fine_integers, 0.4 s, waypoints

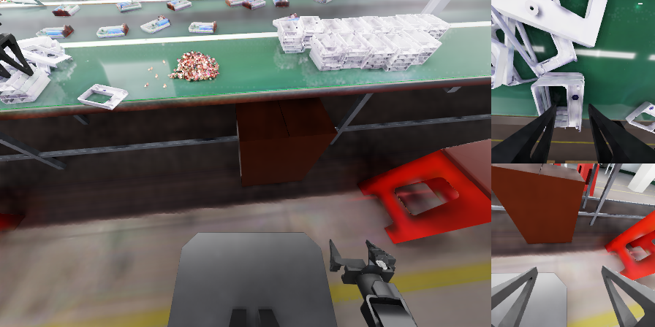R 243 -284 -255, 86 -9 -51, -2 -99 15, 99. L 602 586 50, 1 0 -100, 18 -98 1, 49. Base. Camera 219 25 265, 50 0 -87, 0 -100 0
24309,-28392,-25501,26091,811,14819,9938,60175,58585,4954,31232,2862,80,4887,0,0,0

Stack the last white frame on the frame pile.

24309,-28392,-25502,26086,820,14836,9938,59860,58519,5113,31284,2811,-214,5008,0,0,0
